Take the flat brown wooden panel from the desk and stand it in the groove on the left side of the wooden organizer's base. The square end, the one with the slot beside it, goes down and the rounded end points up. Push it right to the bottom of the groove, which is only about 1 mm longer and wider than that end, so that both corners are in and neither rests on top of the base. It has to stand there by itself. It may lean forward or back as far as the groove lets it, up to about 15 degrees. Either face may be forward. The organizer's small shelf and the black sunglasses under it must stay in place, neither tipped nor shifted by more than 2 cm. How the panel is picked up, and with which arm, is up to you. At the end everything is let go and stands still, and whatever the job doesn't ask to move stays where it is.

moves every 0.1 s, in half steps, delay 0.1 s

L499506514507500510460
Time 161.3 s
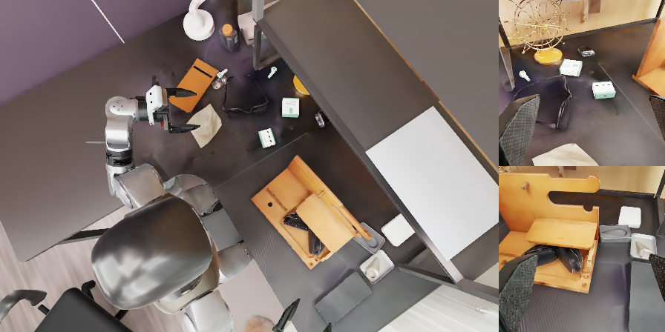C581 R538666200558528577579504439082e472668175 L468667318595528514515497401082e420673273

L499514529514500522460
L497524552525502540466
L495534565532502551485e463452547
L493540574538500557494e464446550
L494544572538500557500
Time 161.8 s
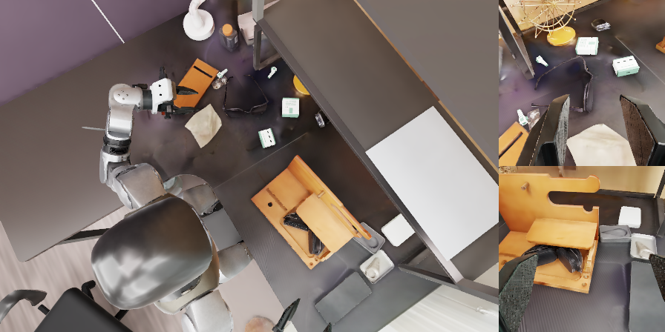C581 R538666200558528577579504439082e472668175 L467671327586548518512515402036e416669280

L495544575536500556500
L491546577538500557500
L490550579539500558500
L490552579539500558500
L490554582539500558500
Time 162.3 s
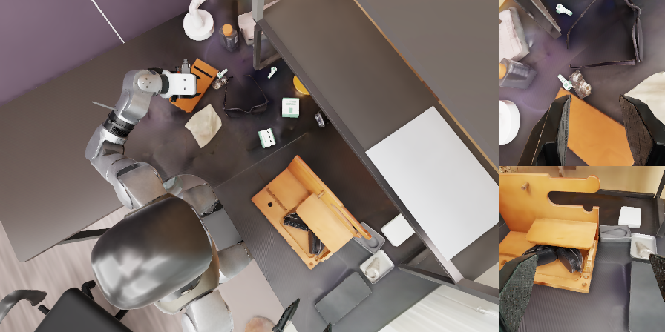C581 R538666200558528577579504439082e472668175 L466681342559573533497543410036e415660290

L488558581539500558500
L487564579538500560500
L486568581540500561500
L484564573536500553500
L483558561530500547500
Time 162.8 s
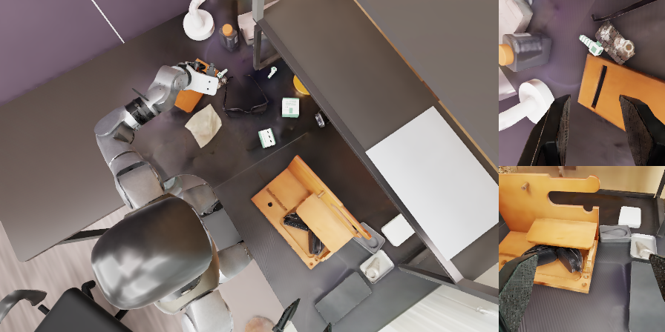C581 R538666200558528577579504439082e472668175 L466695358527580553472559424036e422656300

L484540545523500534500
L487526535517498525500
L490510520511498513500
L495496516508498506500
L498488513507500500500
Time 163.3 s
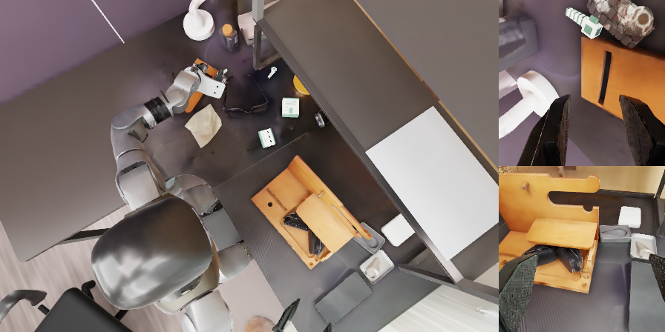C581 R538666200558528577579504439082e472668175 L464704364511578561459560431036e429658303

L501486513
L503484512507500497500
L503484512
L503486510
L503490507
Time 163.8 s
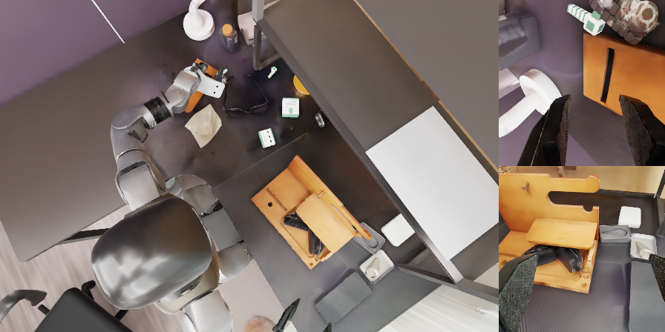C581 R538666200558528577579504439082e472668175 L464704365511577563458561432036e429658303

L501494506
L500496503
hold
hold
hold
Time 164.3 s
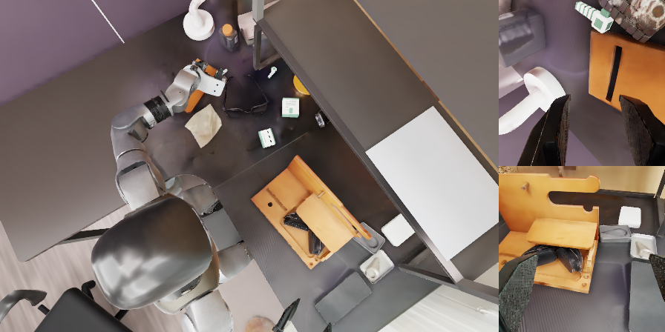C581 R538666200558528577579504439082e472668175 L464703366511576564459562433036e429658303

hold
L501506508496500502500
L504510518492500504500
L501516523490500507500
L495524516489500509500
L494522508491500506500
L495520506492500504500
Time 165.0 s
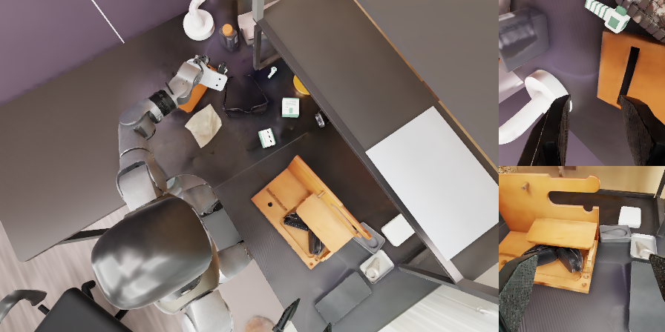C581 R538666200558528577579504439082e472668175 L465704370510578561457559431036e434657306

L498520506492500504500
L501522506493500503500
L499524504493502503500
L499522504493502503500
L501518506495502504500
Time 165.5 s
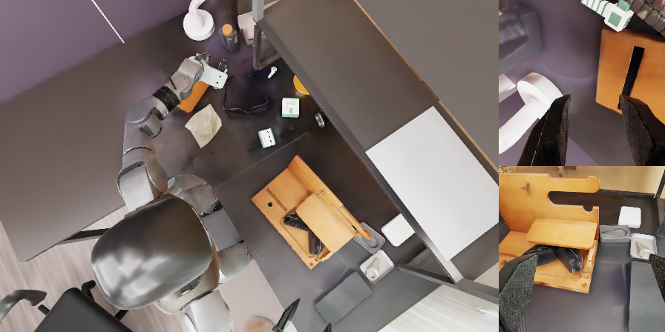C581 R538666200558528577579504439082e472668175 L465706373508581559457556429036e438657307

L500518503495500504500
L500516500495500504500
L500516497
L502518497
L504516495
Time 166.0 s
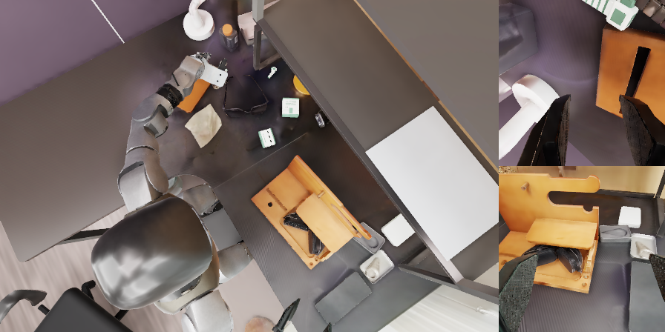C581 R538666200558528577579504439082e472668175 L464709374507582557456554428036e441657308

L504516495
L504516495
L504514495
L505512496
L505514496
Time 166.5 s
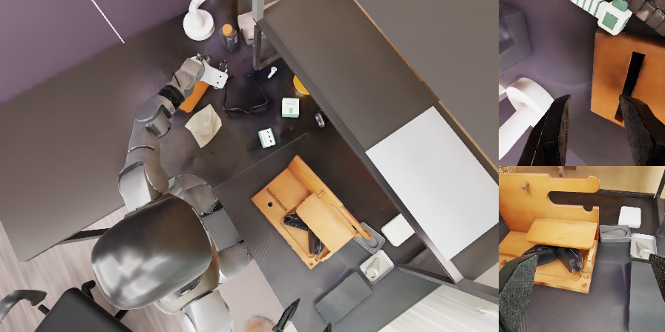C581 R538666200558528577579504439082e472668175 L464711374507582557456554428036e442658308

L505512496
L504512495
L504512495
L505512496
L505510496
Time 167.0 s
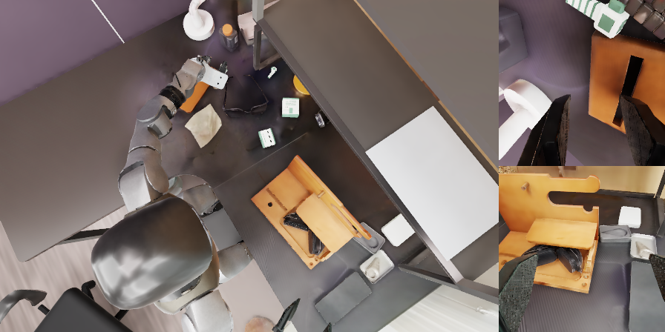C581 R538666200558528577579504439082e472668175 L464712374507582557456554428036e443658308

L505508494
L505508494
L505506494
L504508495
L502506494
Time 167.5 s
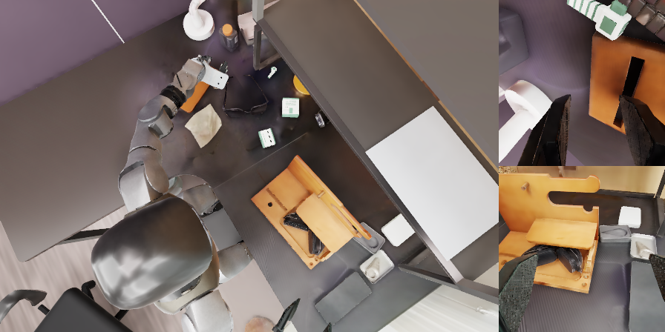C581 R538666200558528577579504439082e472668175 L465712374507582557456554428035e444658308

L501506496
L502506494
L501506496
L501504496
L493508485492502504500
L488508476486502509500
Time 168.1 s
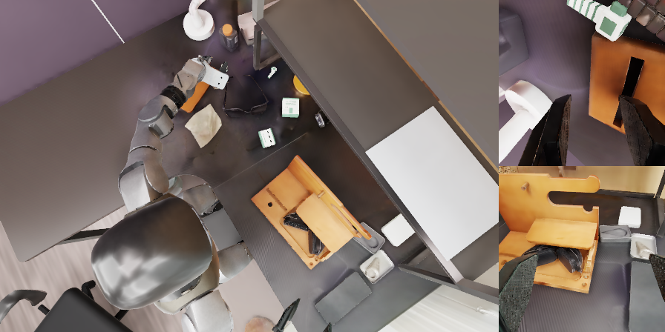C581 R538666200558528577579504439082e472668175 L465712374507582557456554429035e444658308

L481510469479502512500
L483510473483500510500
L481510471483500510500
L479510468482500511500
L476510465479500512500
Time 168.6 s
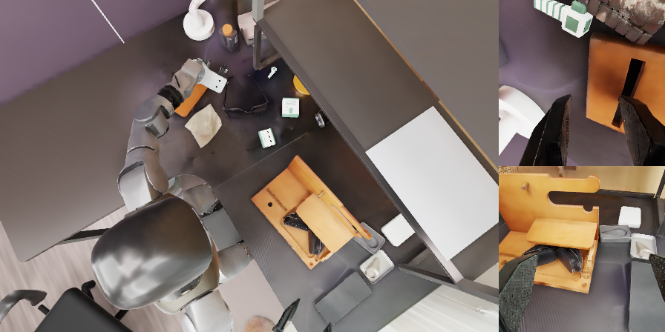C581 R538666200558528577579504439082e472668175 L462713369502587549451543424034e441658308

L481510471483498510500
L481510471481498509500
L480510470482498511500
L479510468479500512500
L481508471483500510500
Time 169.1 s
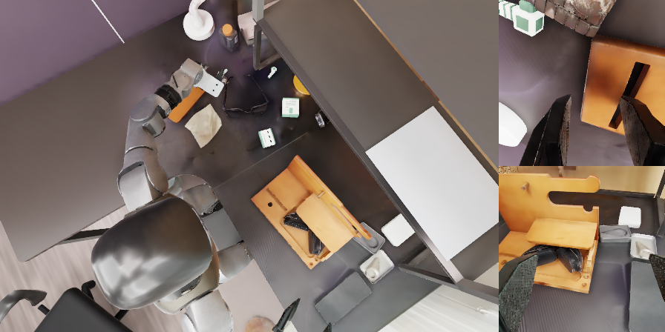C581 R538666200558528577579504439082e472668175 L458714364495593537448529420034e439657308

L482508474484498508500
L482506477487498508500
L484506478487498508500
L487506481488500506500
L487504483490500507500
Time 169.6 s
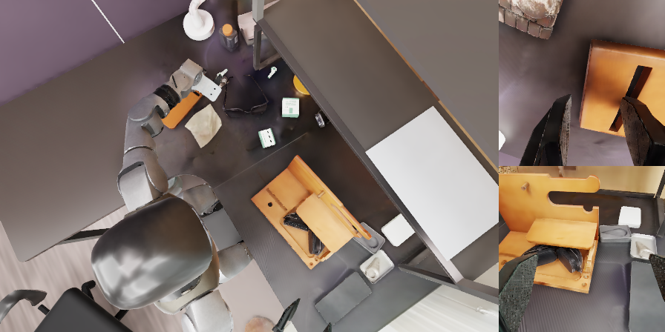C581 R538666200558528577579504439082e472668175 L455716359489596527447517417034e439656308

L486504485491498506500
L488504486492498504500
L489504487492498504500
L489504487492498504500
L489504487492498504500
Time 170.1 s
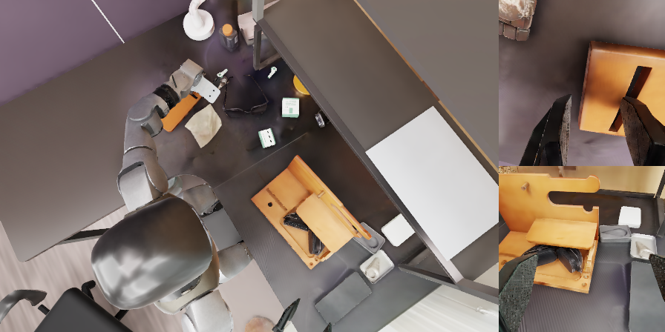C581 R538666200558528577579504439082e472668175 L454716356485596522446511416034e438656308

L489504487492500504500
L489504487492500504500
L489504487492498504500
L488504486492498504500
L488504486492498504500
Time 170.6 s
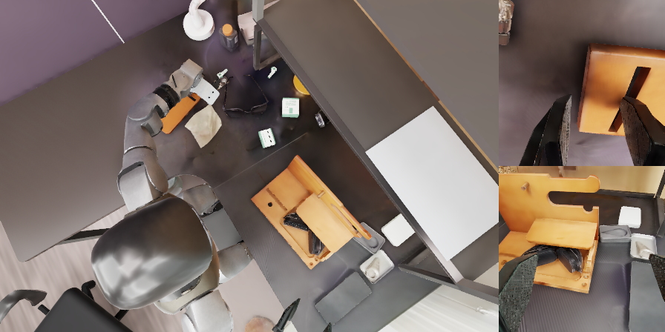C581 R538666200558528577579504439082e472668175 L452716354482597517446505416034e438656308

L489504487492498504500
L489504487494498505500
L490504490495498504500
L492502494
L495502496
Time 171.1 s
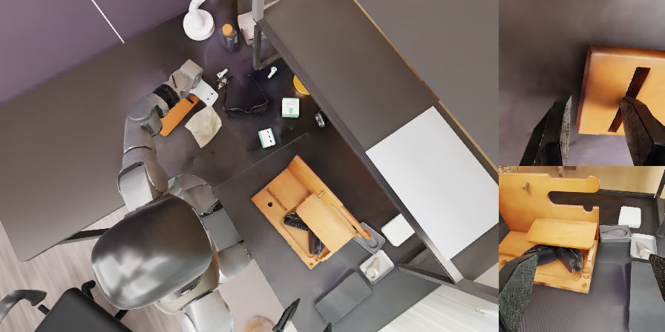C581 R538666200558528577579504439082e472668175 L451717352479597513446500416034e438656308

L495502496
L497502498
L497502498
L497502498
L497502498
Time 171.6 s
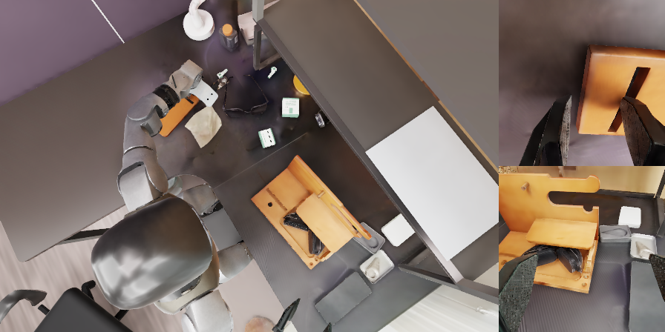C581 R538666200558528577579504439082e472668175 L451717352479597513445500416034e438656308

L497502498
L498502499498510499500
L500502497498522499500
L500502497500518500466
L502502497500510500466
L502502497498502499475
L501502498498502499475
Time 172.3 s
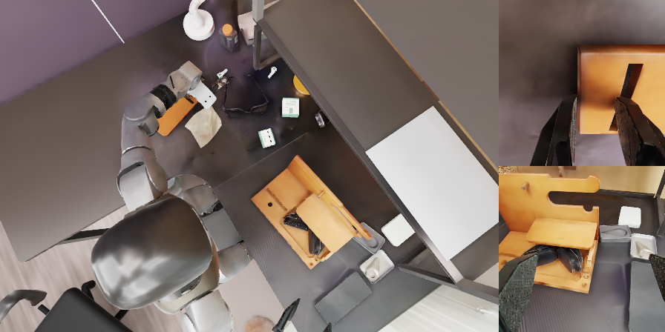C581 R538666200558528577579504439082e472668175 L451717351480597515439499421026e437655308

L501502498498500499475
hold
hold
hold
hold
R501498506500498500462 L501496498
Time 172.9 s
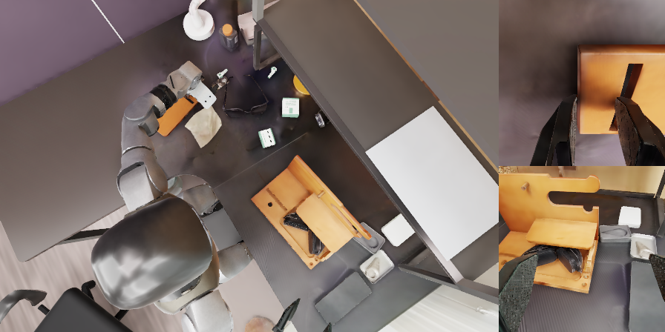C581 R538666200558528577579504439082e472668175 L451717351480597514438499421026e436655308

R500496510500494500462 L501490498
R501494518502490501476 L501480498
R501492526503486500494 L502470504
R500492530503484500500 L503454510
R500492530503484500500e515490486 L504442515507498497490
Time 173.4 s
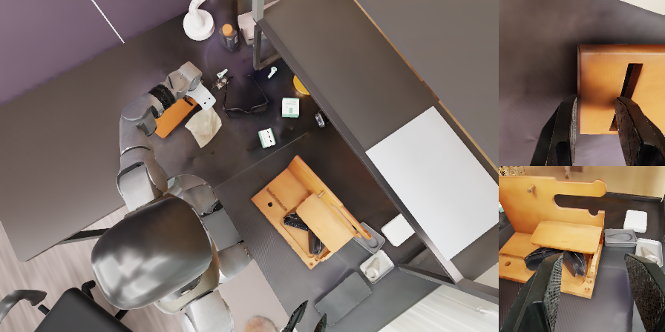C581 R539665203554528580582504443045e474668174 L450715349479597511437496422026e435654308

R499492529503484502500e513488485 L507446510505512496490
R499492529504484501500 L513456507505526494490
R499492529504484501500 L517454500500546490490
R502494528503484500500 L527444497498560486490
R499492529502484501500 L539432491494566478490e478436504
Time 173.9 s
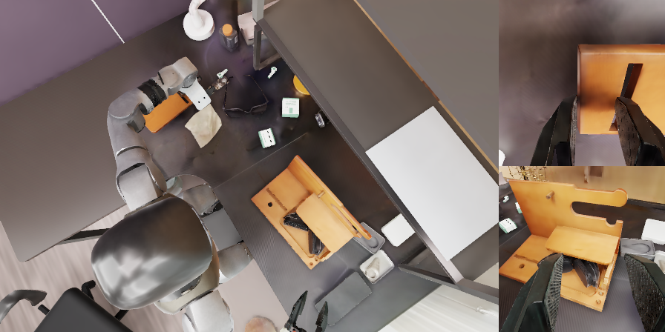C581 R538663209544526586588505454044e478667172 L450707348482597513425495434026e430649308

R499494529502484501500 L549430481490566470490e485438504
R496494529503484502500 L561428463478554459490
R498494530504484501500 L576422454470542449490
R497494528504484501500 L582420451464516444490
R496492529502484501500e520492492 L580424447458498445490
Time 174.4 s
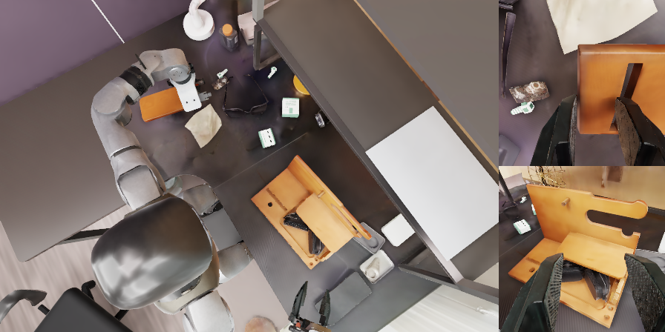C581 R538662215534525591593506464044e482667172 L459695340509600499405508469026e427639308

R496492529502484501500e520490492 L580434447456478448490
R498492530503484500500 L578442450455468453490
R498492530504486501500 L574450452456460458490e487480493
R498492530503484500500 L577452455455456460490e486480492
R495492531503484500500 L575456458454454464490
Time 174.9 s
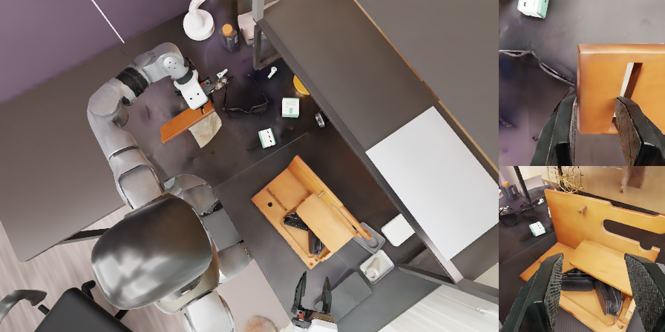C581 R538661221522524595597507475044e487666171 L472686327540587471418520446026e425639307

R496494529503484500500 L578456460454452464490
R495494531504486501500 L571462460454452469490
R495494531502484501500 L568466461454452471490
R492494531502484501500 L568470461453452473490
R493494530502484501500 L564474460453452476490
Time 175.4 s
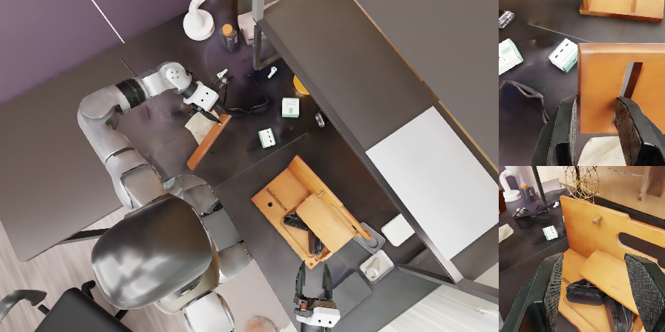C581 R537659228511522597599507487044e492666173 L485683317567564463446508416026e421639304

R492496531504486501500 L559478459451452479490
R492494531503484500500 L558482458450454481490
R491494533503484500500 L556486457449454482490
R491494533503484500500 L551494453446456486490
R488496533503484500500 L551496450445458487490e496564472
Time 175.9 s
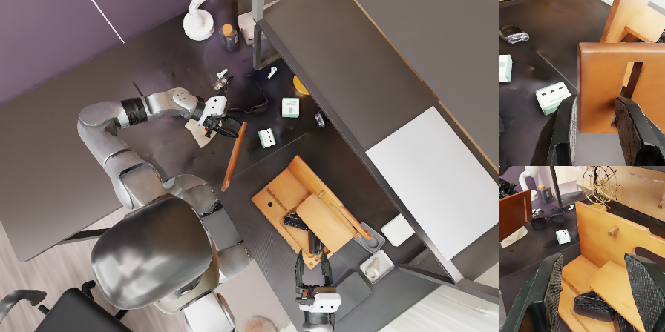C581 R535658235500520598600507499044e498666175 L497681307587540472479478405026e417646301

R488496533503484500500 L549498449445460487490e501572468
R486496532503484500500 L547506445444464489490
R487496535503486500500 L546508444444466492490
R484496535503486500500 L545512439441468492490
R484496535503484500500 L543514437440468494490
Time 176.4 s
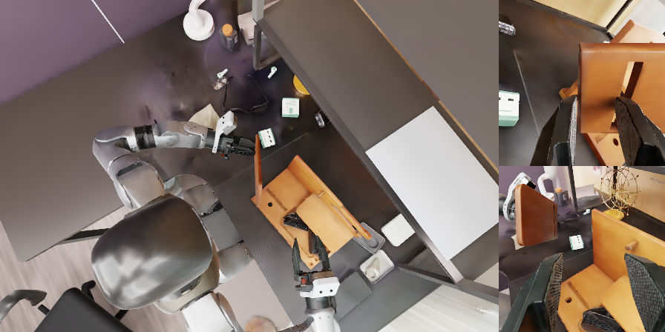C581 R532658242489518598599507510044e502666178 L507683295597522487503440420026e418662292

R481498536503484500500 L543518435440472494490
R480498538503484500500 L541520433440474494490
R483500534501488498500 L535520439448480494490
R484500528501488498500 L529522447455486497490
R488500521501492498500 L519516460470494498490
